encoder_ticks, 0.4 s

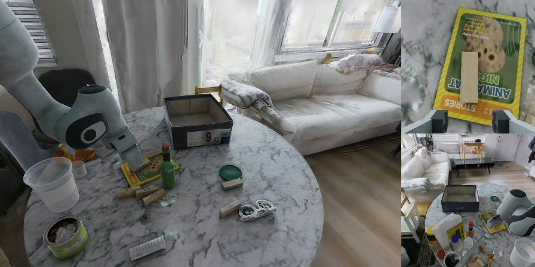R joints 4 24 -4 -136 -4 171 59, 534 4 72, 18 -3 -98, -17 -98 0, 41. Camera 216 -516 568, 69 46 -56, 57 -82 3
2094,2326,2007,498,2007,3991,2724,41

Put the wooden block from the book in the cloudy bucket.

2087,2332,2012,503,2013,3989,2721,42
